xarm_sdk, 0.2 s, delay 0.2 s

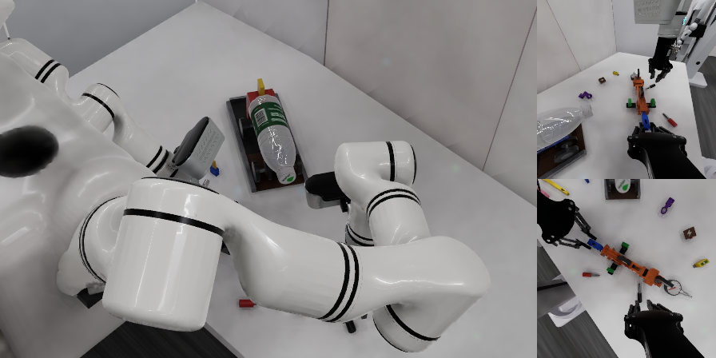R 309 -214 48, 0 1 -100, 85 -53 0, 25. L 286 -12 40, 31 -64 -71, -90 -44 0, 15. Camera -194 -531 1012, 47 46 -75, 70 -71 0
right.set_servo_cartesian([308.6, -214.3, 48.5, -179.9, -0.3, 57.8])
right.set_gripper_position(342)
left.set_servo_cartesian([286.2, -11.7, 39.6, -179.9, -45.1, -63.9])
left.set_gripper_position(203)

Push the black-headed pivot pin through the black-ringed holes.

right.set_servo_cartesian([307.2, -215.3, 15.5, -179.8, -0.1, 57.9])
left.set_gripper_position(0)
